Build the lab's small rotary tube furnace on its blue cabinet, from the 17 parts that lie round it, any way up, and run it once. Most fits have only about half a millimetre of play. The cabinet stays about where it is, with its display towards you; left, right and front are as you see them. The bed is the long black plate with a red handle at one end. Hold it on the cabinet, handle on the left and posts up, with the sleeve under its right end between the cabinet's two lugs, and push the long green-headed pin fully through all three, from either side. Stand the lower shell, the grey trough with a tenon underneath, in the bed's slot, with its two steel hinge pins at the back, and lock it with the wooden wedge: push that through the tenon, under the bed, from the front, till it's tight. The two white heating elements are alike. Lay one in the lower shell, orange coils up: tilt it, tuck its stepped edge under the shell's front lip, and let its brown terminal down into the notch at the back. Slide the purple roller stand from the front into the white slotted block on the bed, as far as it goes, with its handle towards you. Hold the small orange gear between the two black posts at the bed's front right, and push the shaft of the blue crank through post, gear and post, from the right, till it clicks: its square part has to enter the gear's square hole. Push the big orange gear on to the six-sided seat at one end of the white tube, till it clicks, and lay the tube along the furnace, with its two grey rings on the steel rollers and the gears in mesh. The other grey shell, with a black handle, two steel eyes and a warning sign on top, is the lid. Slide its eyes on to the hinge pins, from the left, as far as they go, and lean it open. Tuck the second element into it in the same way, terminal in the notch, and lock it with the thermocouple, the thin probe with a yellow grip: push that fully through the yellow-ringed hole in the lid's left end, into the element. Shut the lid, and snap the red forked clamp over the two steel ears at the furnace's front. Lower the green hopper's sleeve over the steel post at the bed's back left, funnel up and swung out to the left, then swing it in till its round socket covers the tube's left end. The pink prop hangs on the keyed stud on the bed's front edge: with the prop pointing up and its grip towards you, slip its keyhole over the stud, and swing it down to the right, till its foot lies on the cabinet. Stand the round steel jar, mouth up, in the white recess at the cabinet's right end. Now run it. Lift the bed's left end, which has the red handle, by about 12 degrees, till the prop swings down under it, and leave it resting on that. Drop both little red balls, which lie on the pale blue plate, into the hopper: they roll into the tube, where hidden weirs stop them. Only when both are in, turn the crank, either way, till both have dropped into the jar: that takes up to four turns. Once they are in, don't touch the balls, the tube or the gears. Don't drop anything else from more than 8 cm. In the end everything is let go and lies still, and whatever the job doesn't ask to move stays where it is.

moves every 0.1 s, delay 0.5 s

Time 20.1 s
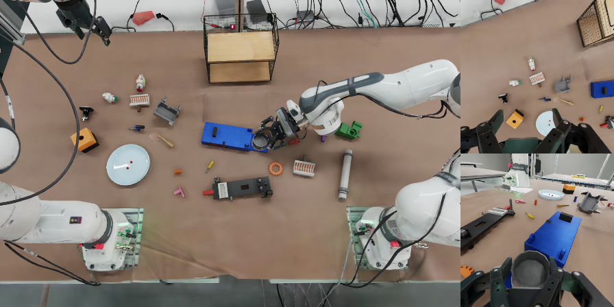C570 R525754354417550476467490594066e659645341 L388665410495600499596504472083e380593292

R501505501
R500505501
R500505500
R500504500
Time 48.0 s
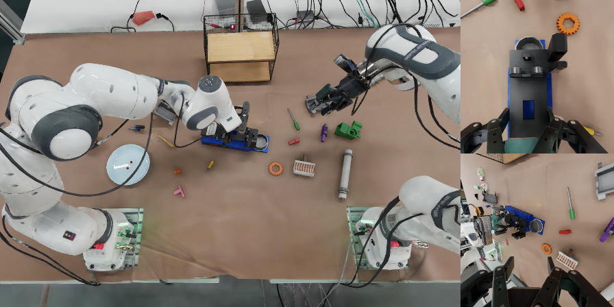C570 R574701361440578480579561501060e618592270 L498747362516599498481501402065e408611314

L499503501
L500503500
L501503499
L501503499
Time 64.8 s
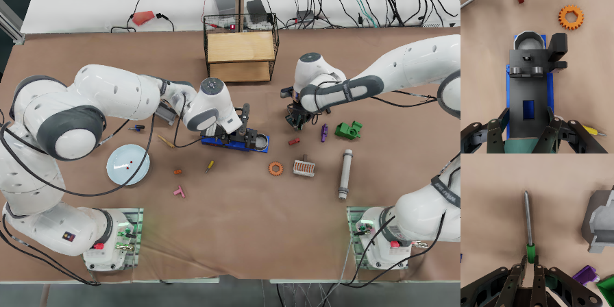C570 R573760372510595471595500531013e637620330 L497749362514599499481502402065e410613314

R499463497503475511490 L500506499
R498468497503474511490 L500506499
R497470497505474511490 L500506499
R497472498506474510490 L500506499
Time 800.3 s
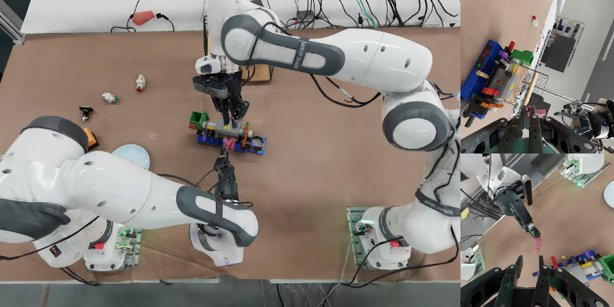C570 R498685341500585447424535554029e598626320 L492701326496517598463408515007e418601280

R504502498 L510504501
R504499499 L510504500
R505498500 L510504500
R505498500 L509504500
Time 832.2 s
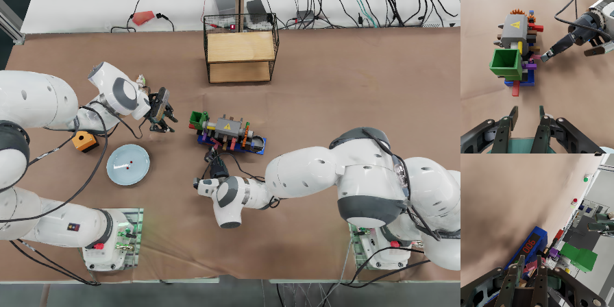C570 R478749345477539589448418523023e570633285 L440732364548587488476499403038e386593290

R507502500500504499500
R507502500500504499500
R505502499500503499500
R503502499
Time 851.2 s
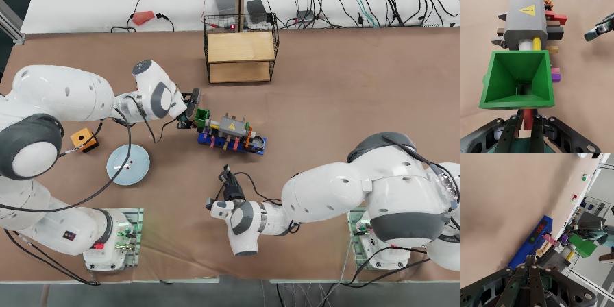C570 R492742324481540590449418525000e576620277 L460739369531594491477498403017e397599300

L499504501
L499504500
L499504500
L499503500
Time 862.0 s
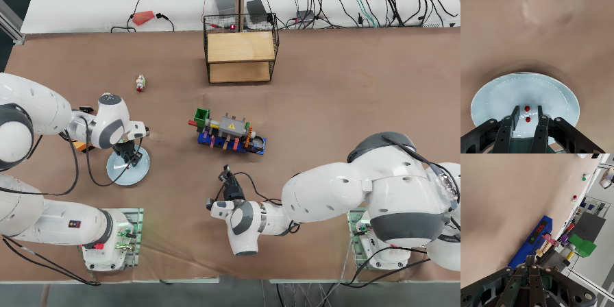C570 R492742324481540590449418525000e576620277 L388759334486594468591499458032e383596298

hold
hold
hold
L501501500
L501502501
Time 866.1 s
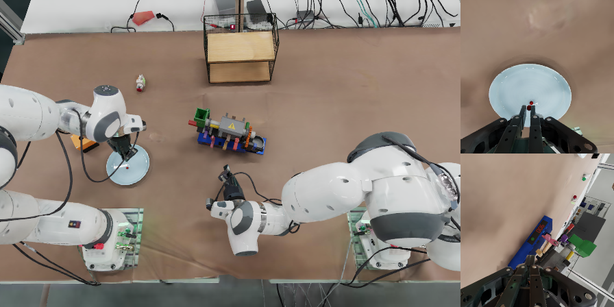C570 R492742324481540590449418525000e576620277 L388745336482593469590502456009e382591284

L567446518497506496492
L570449518496506496492
L568458517496504497492
L566467515495503497492
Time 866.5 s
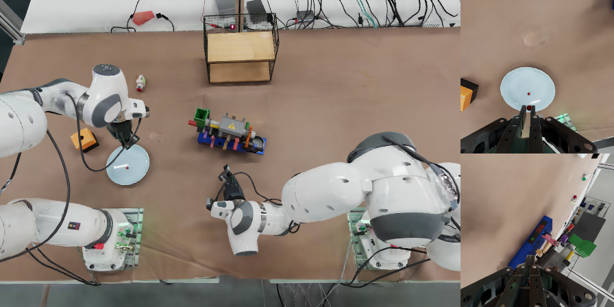C570 R492742324481540590449418525000e576620277 L397724341480594472587504451009e382589269

L562474514494503497492
L562479513494503497492
L562481512494503497492
L563481512494503497492
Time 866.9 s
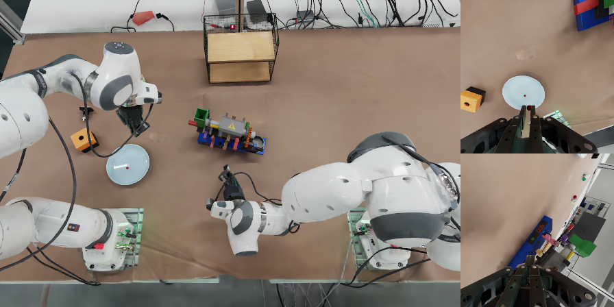C570 R492742324481540590449418525000e576620277 L412709348478595475584505445009e383589268

L563483511494503497492
L563484512495503498492
L562486512495503498492
L562490512495504499492
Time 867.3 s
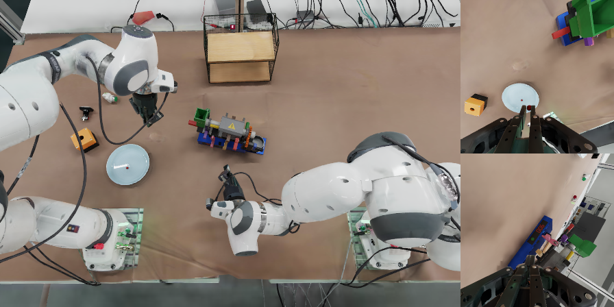C570 R492742324481540590449418525000e576620277 L425702353478595477581505442009e386590274

L561494513495504500492
L560496513496505500492
L558503511496505500492
L552507509496504500492
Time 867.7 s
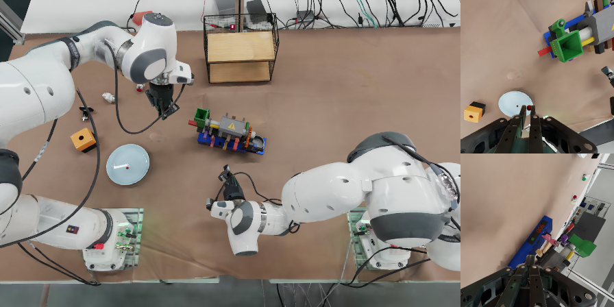C570 R492742324481540590449418525000e576620277 L439698358479595476580503440009e390592283

L546509505496504501492
L536506502496503501492
L528506499496503501492
L521505497496502500492
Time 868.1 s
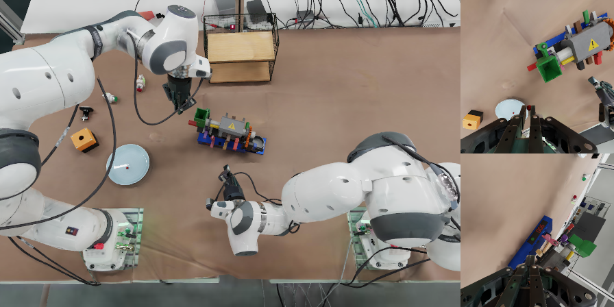C570 R492742324481540590449418525000e576620277 L453698363479595476578502437009e394595293

L517505495497502500492
L516504494497502500492
L516501494
L516501495
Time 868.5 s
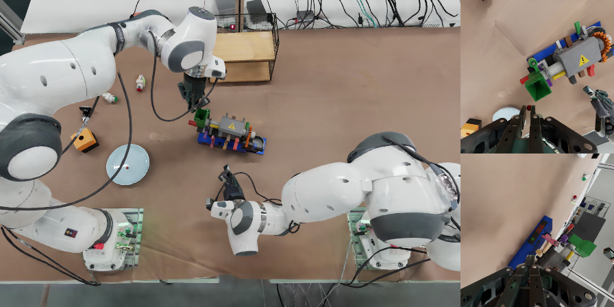C570 R492742324481540590449418525000e576620277 L463703366478594476576502435009e399600301

L516502495
L517504495
L516504495
L516502495
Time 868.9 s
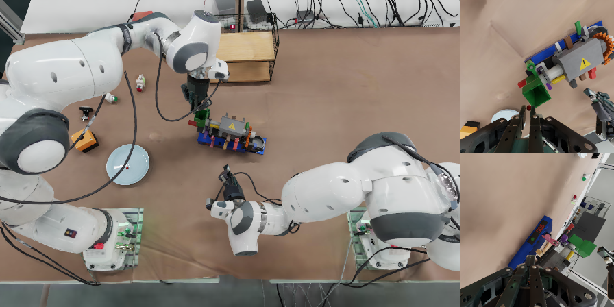C570 R492742324481540590449418525000e576620277 L464707367477594474576501435009e400602304

L515500495
L515497494e508502498
L515496494e508501497
L515495494
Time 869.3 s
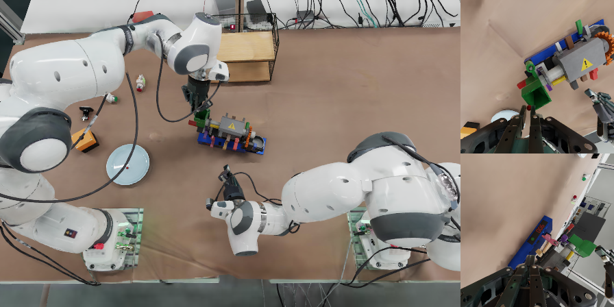C570 R492742324481540590449418525000e576620277 L464709367476594474575501434009e401603305

L514495494
L510496495
L505498496
L501499498
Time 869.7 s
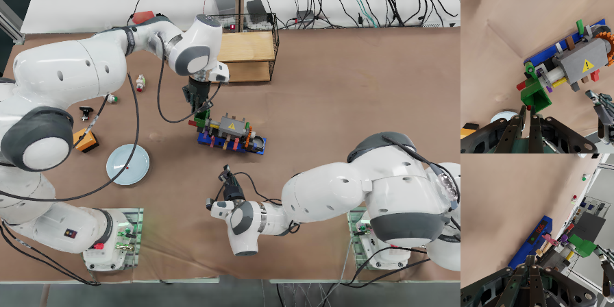C570 R492742324481540590449418525000e576620277 L465710367476594474575501434009e401603306

hold
hold
hold
hold
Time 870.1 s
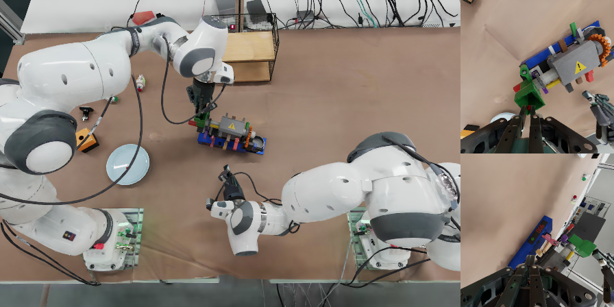C570 R492742324481540590449418525000e576620277 L468709366476594476574501433009e403603305

hold
hold
L499501499
L499502499
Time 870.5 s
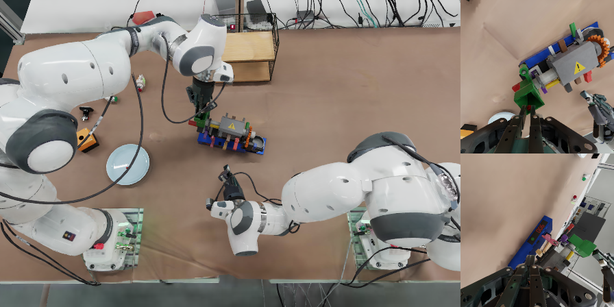C570 R492742324481540590449418525000e576620277 L468709366477594474575500434009e403604305

L498503499
L498504499
L498504499
L498503499
L498503499501501500514
L498502499501501500514
L498502499501501500514
L498502499
L498502499
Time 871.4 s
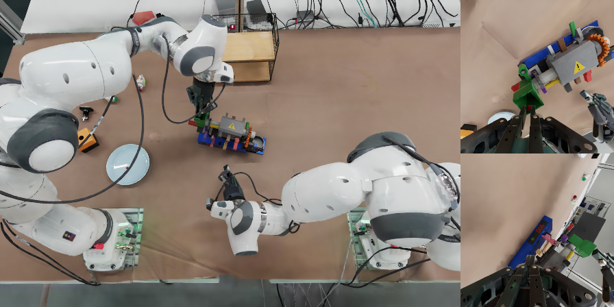C570 R492742324481540590449418525000e576620277 L468709365477593473575500434009e403604306

L498502500
hold
hold
hold
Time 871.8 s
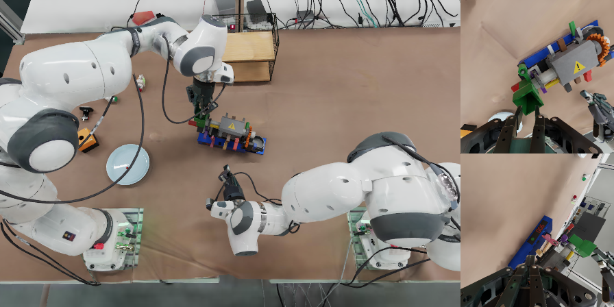C570 R492742324481540590449418525000e576620277 L468710365477593473575499433023e403604306

L498498501
L498498500
L498498500
L498498500
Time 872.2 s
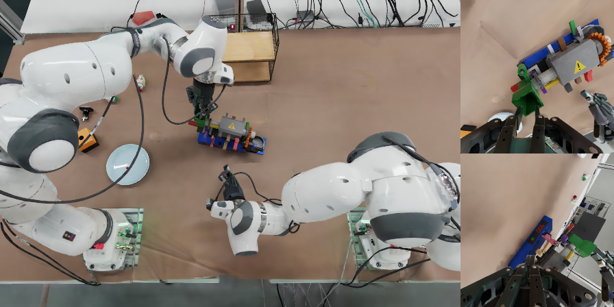C570 R492742324481540590449418525000e576620277 L468710365477593473574499433023e403604306

L498498500
hold
hold
hold
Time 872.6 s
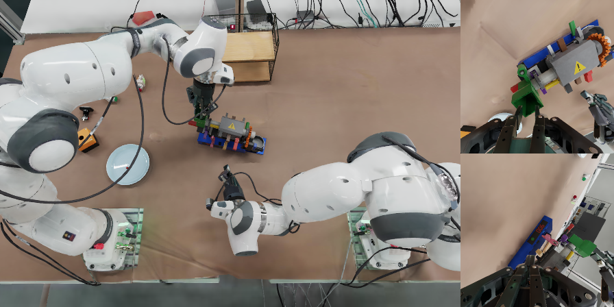C570 R492742324481540590449418525000e576620277 L468711365477594473574499433023e403604306

hold
hold
hold
L501490501
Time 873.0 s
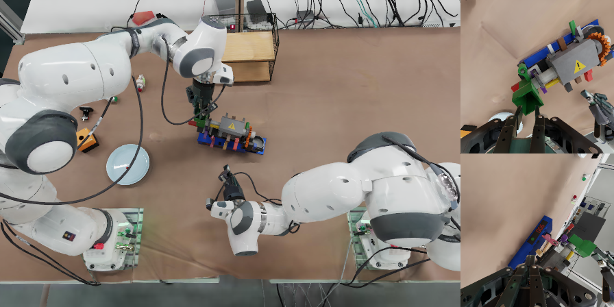C570 R492742324481540590449418525000e576620277 L468710365477594474574500433023e403603305

L501480501
L492467499500498500500
L483457497499497500500
L470460493498496500500
L461468489497495499500
L455479483497495499500
L452490478496494499500
L452496475496494498500
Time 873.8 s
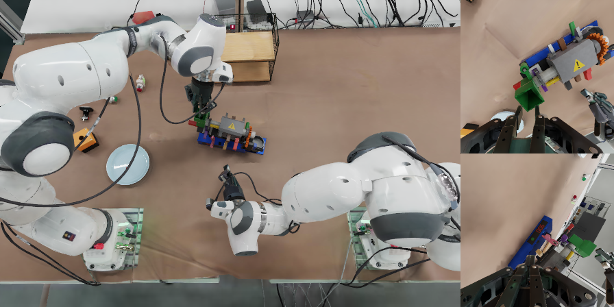C570 R492742324481540590449418525000e576620277 L467706365476594475574501433023e402602303

L453499474496494498500
L456503475497494497510
L457506476498495497510
L459508477499495496509
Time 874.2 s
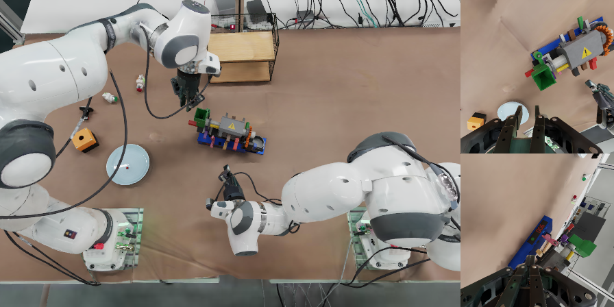C570 R492742324481540590449418525000e576620277 L456697365476594476576503435023e397597296

L460511477499494496500
L461512477499494496500
L461513477499494496500
L463515477499494496500
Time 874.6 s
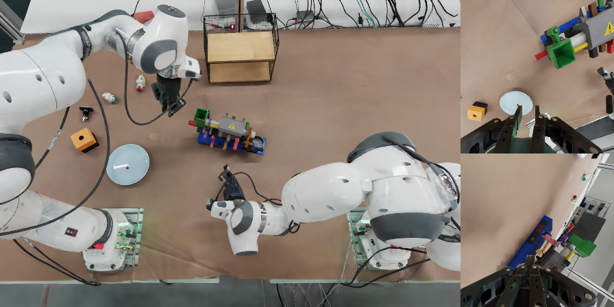C570 R492742324481540590449418525000e576620277 L440697360475593473579503438028e391593288

L465517477499494496500
L466519477499494496500
L468521478499494496500
L469523479499495496500
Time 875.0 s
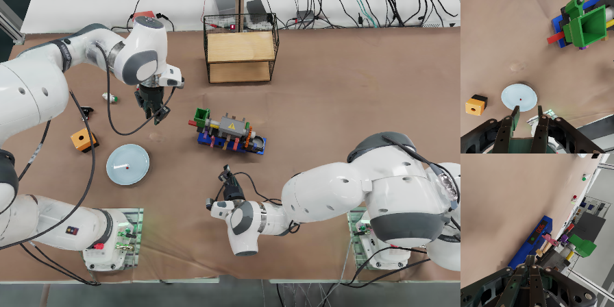C570 R492742324481540590449418525000e576620277 L426701355476593472581503441033e387591279

L469524480499495496500
L471526481500495496500
L471527482500495497500
L472528483500495497500
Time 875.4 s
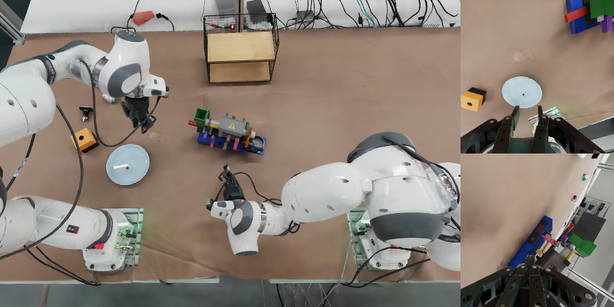C570 R492742324481540590449418525000e576620277 L414708349477593470583503445033e384590273

L473530484500495498500
L474532485500495498500
L474534486500495499500
L476537488500496499500
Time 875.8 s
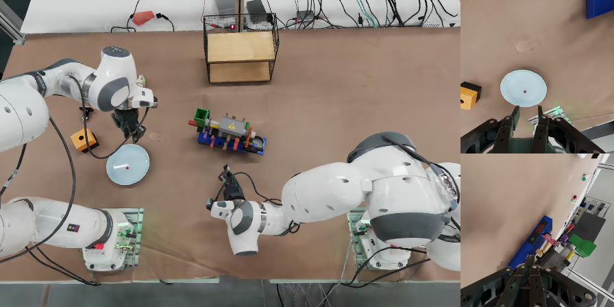C570 R492742324481540590449418525000e576620277 L403716343479592468585501448033e382589270

L479539490500496500500
L483538492499496500500
L487531495498496500500
L491527498498496500500
